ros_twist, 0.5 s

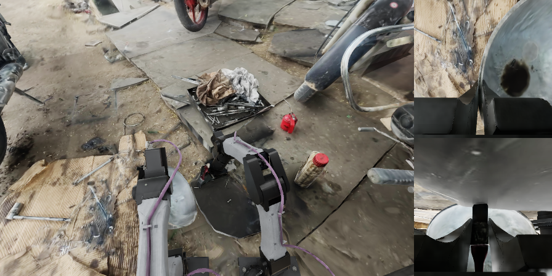R 328 69 8, -18 39 -90, -87 -49 -4, 24. L 218 284 158, 44 55 -71, 23 -83 -51, 4. Camera -53 64 763, 64 -2 -77, -2 -100 1

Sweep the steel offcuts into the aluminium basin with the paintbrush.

right_twist: {linear: {x: -0.045, y: 0.069, z: 0.000}, angular: {x: -0.01, y: 0.00, z: 0.01}}
right_gripper: {position: 0.000}
left_twist: {linear: {x: 0.000, y: 0.000, z: 0.000}, angular: {x: 0.00, y: 0.00, z: 0.00}}
left_gripper: {position: 0.000}
